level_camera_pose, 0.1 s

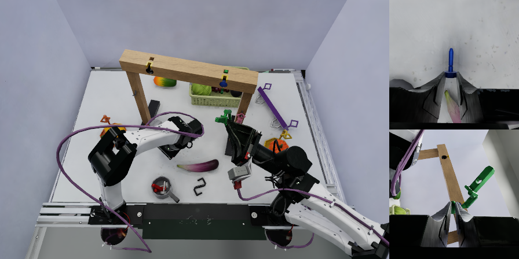R 104 575 353, -87 -26 42, 25 -97 -8, 9. L -102 894 418, -45 83 32, 58 1 81, 21. Camera 944, 1 86 51, 100 -1 0
R526644338413474542525403492009 L475723355455583532558501581021

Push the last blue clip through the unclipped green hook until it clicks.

R526644338413474542525403492000 L474720354456584532558500581000
